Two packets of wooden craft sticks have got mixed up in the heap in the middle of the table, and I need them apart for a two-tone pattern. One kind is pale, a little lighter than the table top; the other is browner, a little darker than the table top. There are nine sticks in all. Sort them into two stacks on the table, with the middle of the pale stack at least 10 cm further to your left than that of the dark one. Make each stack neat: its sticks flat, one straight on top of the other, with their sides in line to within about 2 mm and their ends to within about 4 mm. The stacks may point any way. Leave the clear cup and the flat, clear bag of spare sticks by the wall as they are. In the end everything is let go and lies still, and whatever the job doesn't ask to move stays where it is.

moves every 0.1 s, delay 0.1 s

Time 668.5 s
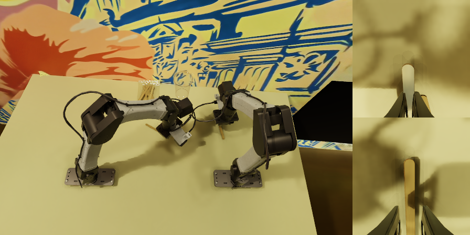C562 R558726360499600507598499519022 L497727347502600505433505426008

R498487510505500501500 L472475513503470497500
R498489509505500501500 L472477513503470497500
R499493505503500501500 L472479513502470497500
R500497502 L471481513502470497500
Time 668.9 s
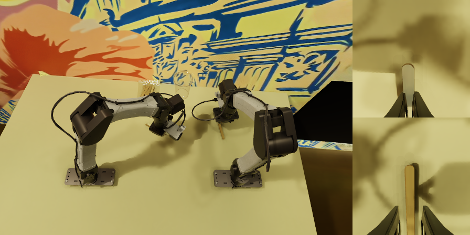C562 R558723363499599511598499519022 L487724349499600505456504410008

L471482513503470497500
L471483512503471497500
L471483512503471497500
L470484512502471497500
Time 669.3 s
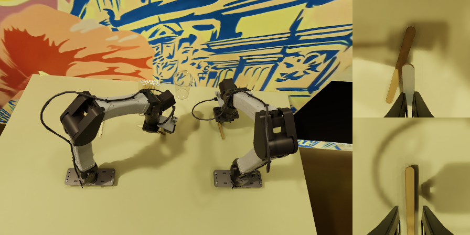C562 R558723363498599512598499519022 L476723352497600505487504401008

L471485511502471497500
L471485511502471497500
L471485511503471497500
R487495498499492499500 L471485511503471497500
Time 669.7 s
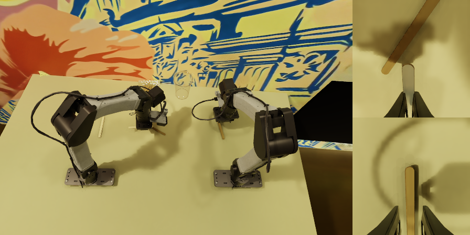C562 R558723363498599511598499519022 L468722354495600503512503401008

R475489497497483499500 L471486511503471497500
R463487498498480499500 L474487510503474497500
R458489498498480499500 L478487508503478497500
R457493495496482499500 L480487507503480497500
